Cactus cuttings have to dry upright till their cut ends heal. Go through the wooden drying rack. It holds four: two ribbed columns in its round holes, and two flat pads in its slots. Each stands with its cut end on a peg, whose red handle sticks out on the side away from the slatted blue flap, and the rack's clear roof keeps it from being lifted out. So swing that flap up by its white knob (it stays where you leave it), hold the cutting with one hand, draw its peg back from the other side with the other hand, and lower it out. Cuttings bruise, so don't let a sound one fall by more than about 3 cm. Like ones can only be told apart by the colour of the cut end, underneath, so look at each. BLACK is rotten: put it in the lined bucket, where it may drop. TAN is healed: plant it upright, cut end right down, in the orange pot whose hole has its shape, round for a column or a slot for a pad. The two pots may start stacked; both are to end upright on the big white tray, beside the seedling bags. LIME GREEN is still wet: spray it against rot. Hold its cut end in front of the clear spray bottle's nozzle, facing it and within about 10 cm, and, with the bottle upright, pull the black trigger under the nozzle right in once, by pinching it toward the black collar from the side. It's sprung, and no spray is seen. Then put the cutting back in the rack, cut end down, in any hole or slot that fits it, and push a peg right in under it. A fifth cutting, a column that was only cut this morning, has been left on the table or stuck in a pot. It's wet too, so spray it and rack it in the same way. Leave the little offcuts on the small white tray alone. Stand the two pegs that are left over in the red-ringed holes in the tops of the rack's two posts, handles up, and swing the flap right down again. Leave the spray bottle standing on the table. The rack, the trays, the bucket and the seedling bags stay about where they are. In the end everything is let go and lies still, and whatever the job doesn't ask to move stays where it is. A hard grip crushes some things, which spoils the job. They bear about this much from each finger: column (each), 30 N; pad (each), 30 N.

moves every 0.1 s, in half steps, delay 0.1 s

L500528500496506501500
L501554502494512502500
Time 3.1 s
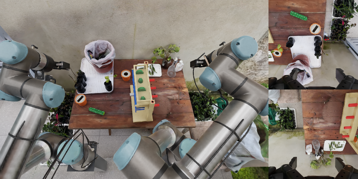C559 R584656376500587549400499501087 L400658377501587549400501500088

L500604503488524505500
L501642504484534506500
L500672506480540507500
L498690504480544507500
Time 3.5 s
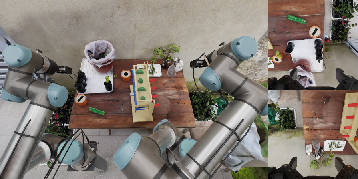C559 R584656376500587549400499501087 L401668378504589545400500509088

L498700504478546508500
L500704503478546508500
L500706503478548508500
L498706501478548508500
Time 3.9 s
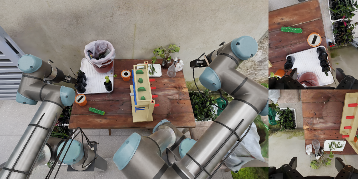C559 R584656376500587549400499501087 L401692378508593536404498528088

L498706501478548508500
L498706501475548508500
L498676501480540507500
L500646500484534506500
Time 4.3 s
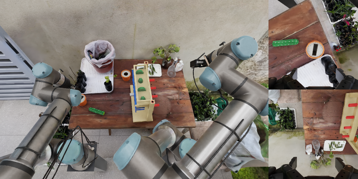C559 R584656376500587549400499501087 L401716379511596525411498546088

L499598498490522503500
L499560498494514502500
L499532498496508501500
L499516498
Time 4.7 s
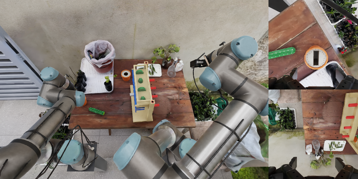C559 R584656376500587549400499501087 L400731379512598518417500556088

L500508500
hold
hold
hold
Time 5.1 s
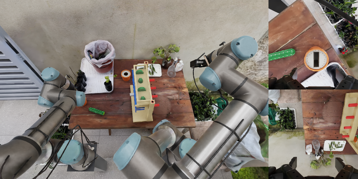C559 R584656376500587549400499501087 L400732379512598517418500557088

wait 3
L498518501
L498536501
L497568503
L496594501
L497604500
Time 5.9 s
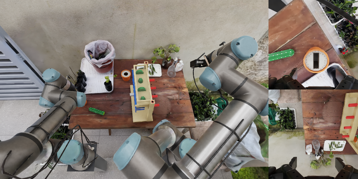C559 R584656376500587549400499501087 L400736379512598517418500557088

L499604498
L499578498
L499552498
L499530498500500500472
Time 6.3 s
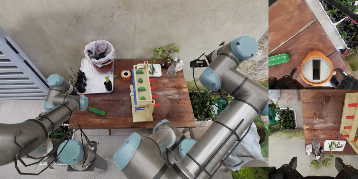C559 R584656376500587549400499501087 L400747379512598517418500557088

L499516498500500500472
L500508497500500500472
hold
L502500499500500500479
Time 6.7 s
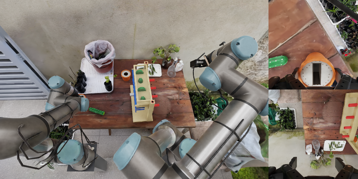C559 R584656376500587549400499501087 L400750379512598517418500557080

L500500497500500500481
L500500497500500500481
L500500497498500501481
hold
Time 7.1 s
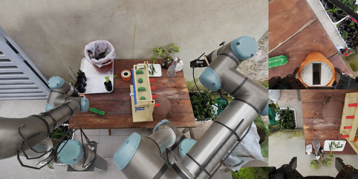C559 R584656376500587549400499501087 L400750379512598518418500557079

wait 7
L500480497
L500460497
L509426505
L523394518
L559402545
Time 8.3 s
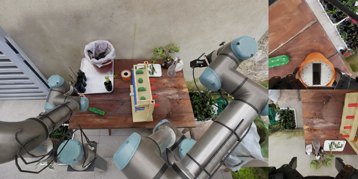C559 R584656376500587549400499501087 L400747379511598517418500557079

L593418568502498499490
L610444601502492499490
L618464625502486499490
L602492644500476500490
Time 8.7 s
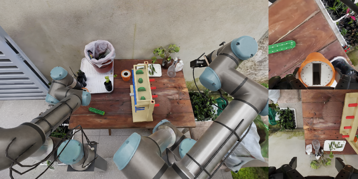C559 R584656376500587549400499501087 L409737386512598517417500556079

L587514657500470500490
L561546629500474500490
L540574597500480500490
L523576559500488500490
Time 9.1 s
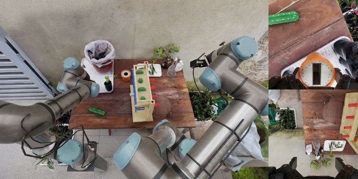C559 R584656376500587549400499501087 L420739403510598518412500547079

L513568534500492500490
L507546518
L505526509
L503512503501500502514
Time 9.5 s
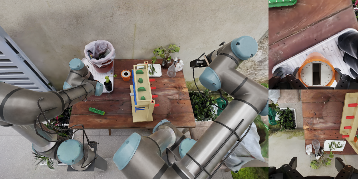C559 R584656376500587549400499501087 L422747409509598518410500543079

L501504502501500502509
L501500502501500502509
L501498502500500500509
L501496502500500500509
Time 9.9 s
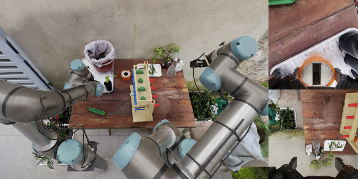C559 R584656376500587549400499501087 L422749409509598519410500543083

hold
hold
hold
hold
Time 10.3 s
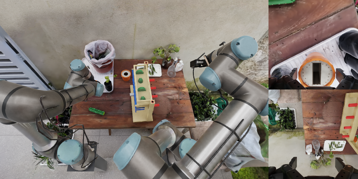C559 R584656376500587549400499501087 L422749409509598518410500543088

hold
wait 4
L499480498
L499460498
L501412504
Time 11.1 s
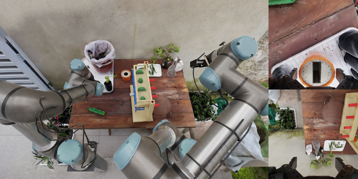C559 R584656376500587549400499501087 L422748409509598519410500543088

L503372510
L510336518500502500500
L514314522502504499500
L542314535503516497500
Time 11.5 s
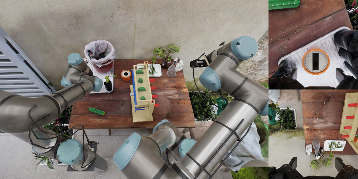C559 R584656376500587549400499501087 L422734411509598519410500543088

L570322546505530496500
L608354561508548494500
L638384572511562491500
L664422577512572490500
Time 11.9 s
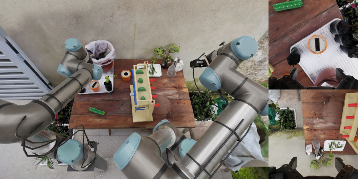C559 R584656376500587549400499501087 L432711417514597520417501555088

L683456579512578490500
L693494571511580488500
L697524564511580488500
L697552554508578488500
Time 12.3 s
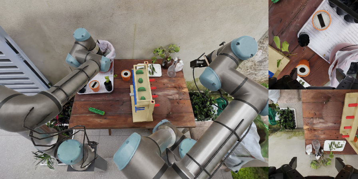C559 R584656376500587549400499501087 L451706425523596519436501577088

L695574546508576488500
L670608535505566491500
L647636529505556491500
L602636519503538495500
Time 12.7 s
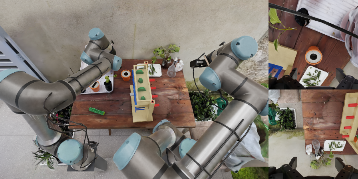C559 R584656376500587549400499501087 L473714431533594513462500593088

L564626511502524496500
L535592505500512497500
L517562499500506500500
L509536498
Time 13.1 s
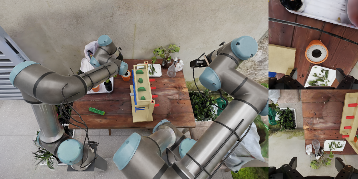C559 R584656376500587549400499501087 L483728433536593510474500597088

L503520497
L502512499
L500510500
L500508500
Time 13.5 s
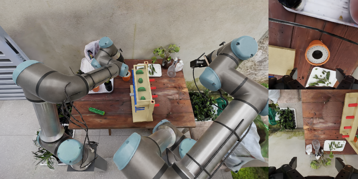C559 R584656376500587549400499501087 L484731433536593510475500597088

L500504500
hold
hold
hold
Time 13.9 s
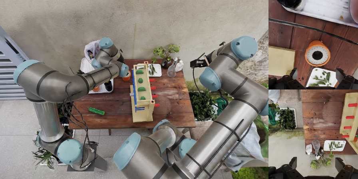C559 R584656376500587549400499501087 L484732433536593509475500597088

hold
L498518501
L495536504
L495568507
L492594509
L492602509
L492604506
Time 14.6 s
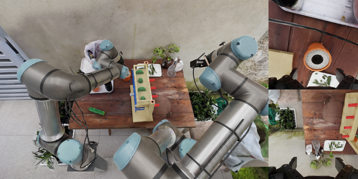C559 R584656376500587549400499501087 L484739434536593509475500597088

L495578504
L497552503
L498528501499500498484
L498514501499500498484
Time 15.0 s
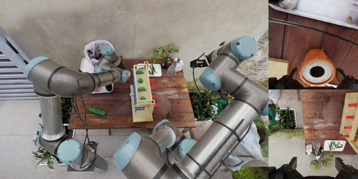C559 R584656376500587549400499501087 L483749434536593509475500597088

L498504501499500498484
hold
L500496500500500500491
L500496500500500500492
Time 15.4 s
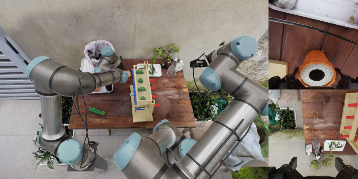C559 R584656376500587549400499501087 L483750434537593509475500597080

L500496500500500500492
L500496500500500500492
L499496498
L499496498
L499496498
L499496498
L499496498
L499496498
L499496498
L499496498
L499496498
L499496498
L499496498
L499496498
L499474498
L499452498
L499412498
L500374503
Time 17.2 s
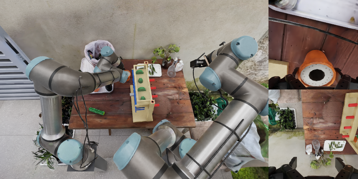C559 R584656376500587549400499501087 L483749434537593508475501597080

L478356495501484502490
L454350489501470502490
L403382472501438502490
L359416459501412502490
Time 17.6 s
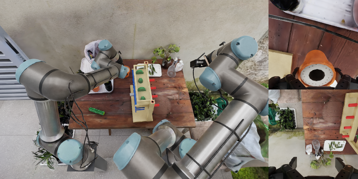C559 R584656376500587549400499501087 L481735434536593510470501595080

L322450453500394500490
L301470455502386499490
L289480466502390499490
L282486479502396499490
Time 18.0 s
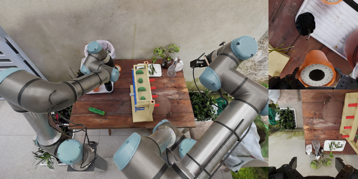C559 R584656376500587549400499501087 L461728429528593523435501576080

L281492493503406500490
L280496505503414500490
L318532514503432500490
L356568519503448500490
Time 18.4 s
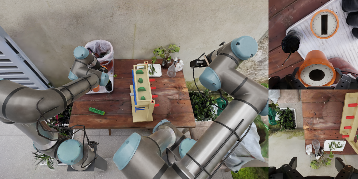C559 R584656376500587549400499501087 L435728428517593533410500544080

L406600522500466500490
L446624522500480500490
L470612517500490500490
L486592512
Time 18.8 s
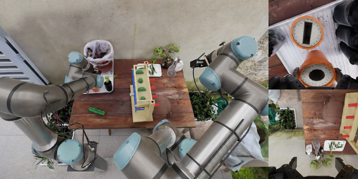C559 R584656376500587549400499501087 L422739430511593536404500529080

L492560506
L497534503
L498516501500500500514
L498504501500500500508
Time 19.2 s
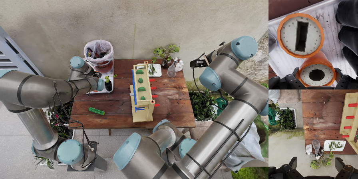C559 R584656376500587549400499501087 L420748431511593536404500527080

L500498500500500500508
L500496500500500500508
L501494502500500500508
L500494500
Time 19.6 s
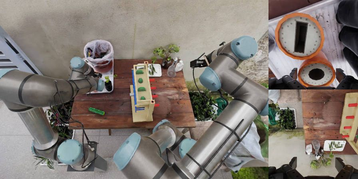C559 R584656376500587549400499501087 L420749431511593536404500527088

L500494500
L501494502
L501496502
hold
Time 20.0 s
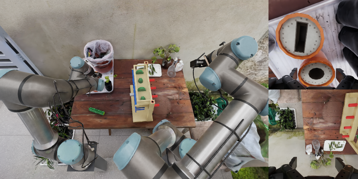C559 R584656376500587549400499501087 L420748431511593536404500527088

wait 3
L500480500
L500460500
L500410500
L500368500
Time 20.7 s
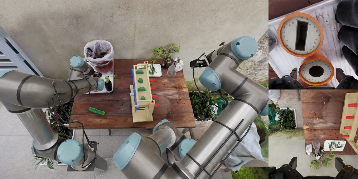C559 R584656376500587549400499501087 L420746431511593536404500527088

L503332482488472492460
L507310465476446484460
L511324444461414475460
L511342429449390470490
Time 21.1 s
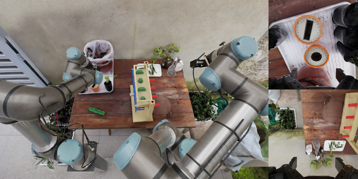C559 R584656376500587549400499501087 L421728430510594533402504518084

L510378419443372469465
L511406413439362470481
L509432411435358476500
L508452410434356480500
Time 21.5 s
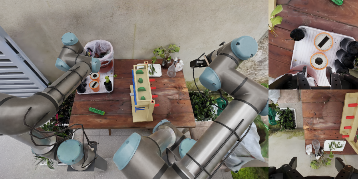C559 R584656376500587549400499501087 L422712421510598516407515466047

L509466411432356487500
L511474410428356492500
L516482411422358500500
L519488411419360506500
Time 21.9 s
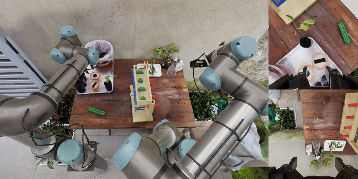C559 R584656376500587549400499501087 L424707411514599495444504417045

L523492413411364512500
L526494413406368516500
L532498413400374521500
L535500414396378525500
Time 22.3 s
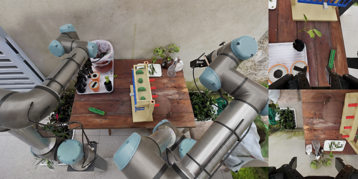C559 R584656376500587549400499501087 L426706400522593470498469405045

L542502416391382526500
L546504417387386527500
L551506421383390525500
L556508424380394522500
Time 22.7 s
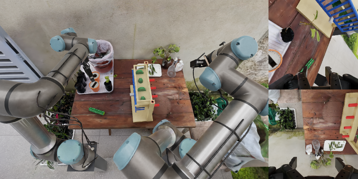C559 R584656376500587549400499501087 L431706389535576445544435438045

L565510428377396515500
L571514432376396508500
L582518436377394496500
L590522443379392487500
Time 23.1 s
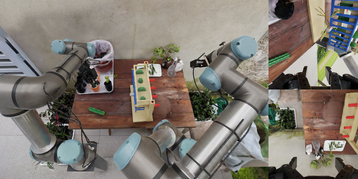C559 R584656376500587549400499501087 L439707380558548434563422500045

L601526452385386479500
L606532458393382475500
L620544472400374477500
L631552485406370482500
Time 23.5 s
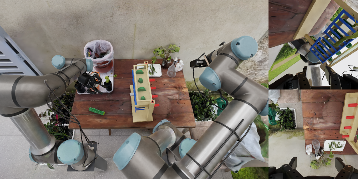C559 R584656376500587549400499501087 L452710373588513454542434562045

L638570502406390506500
L609568505422420513500
L617584515409442532500
L598582514417464538500
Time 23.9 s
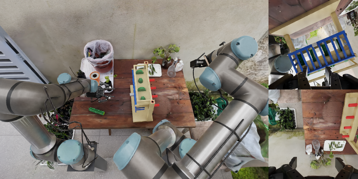C559 R584656376500587549400499501087 L468715373600501497503464593045

L590578514423478541500
L563558510445488533500
L539540506465494524500
L521524503482498513500
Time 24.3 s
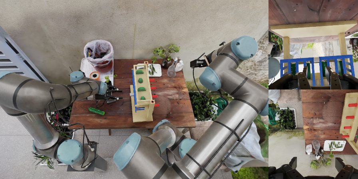C559 R584656376500587549400499501087 L479724375599516506495495600045

L510512499491500508500
L504508499
L502504499
hold
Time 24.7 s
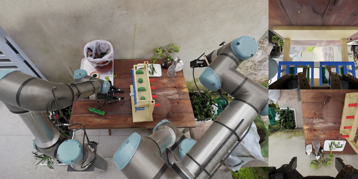C559 R584656376500587549400499501087 L481726375598521505495500600045

hold
hold
hold
hold
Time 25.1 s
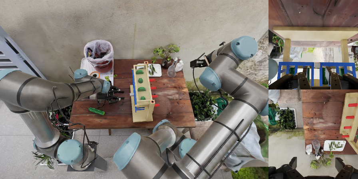C559 R584656376500587549400499501087 L481726375598521505495501600045

L518504503
L538508505
L556512508
L569514507
L575516508
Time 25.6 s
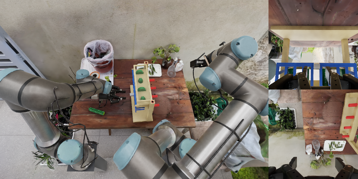C559 R584656376500587549400499501087 L484727375598521505495500600045

L577516508
L559512505
L541508502
L524504501502498499465
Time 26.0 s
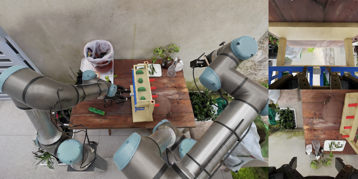C559 R584656376500587549400499501087 L493729376598521505495500600045

L511502501502498499465
L506502500500498500465
hold
L500498500500500500473
